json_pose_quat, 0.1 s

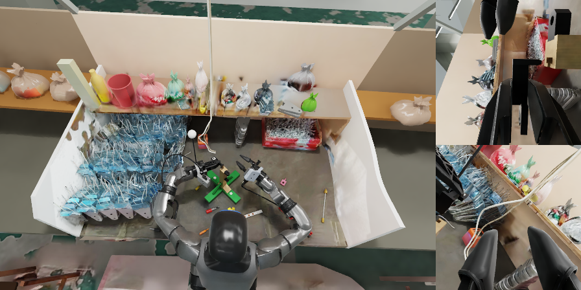R 374 -31 262, 60 79 12, 52 -50 69, 28. L 365 63 231, 44 -90 -1, -1 1 -100, 14. Camera -134 31 1120, 56 4 -83, 7 -100 1
{"right": {"position": [0.374, -0.031, 0.262], "rotation": [0.055, -0.441, -0.497, -0.745], "gripper": 0.028}, "left": {"position": [0.365, 0.063, 0.231], "rotation": [0.157, -0.161, 0.691, -0.686], "gripper": 0.014}}

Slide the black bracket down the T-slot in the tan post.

{"right": {"position": [0.374, -0.030, 0.265], "rotation": [0.054, -0.436, -0.499, -0.747], "gripper": 0.029}, "left": {"position": [0.365, 0.062, 0.229], "rotation": [0.161, -0.158, 0.687, -0.691], "gripper": 0.000}}
